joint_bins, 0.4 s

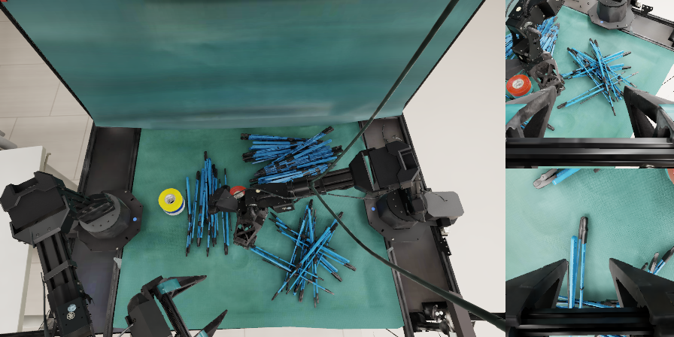R joints 4 29 -10 10 70 27, -74 12 93, -16 1 -99, 88 -44 -15, 39. L joints -60 12 -16 64 94 -88, -258 96 365, 49 -76 -43, -84 -55 1, 70. Camera -287 19 980, 43 -2 -90, -4 -100 0

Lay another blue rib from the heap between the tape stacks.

136 116 143 129 135 82 141 128 128 128 128 128 128 255
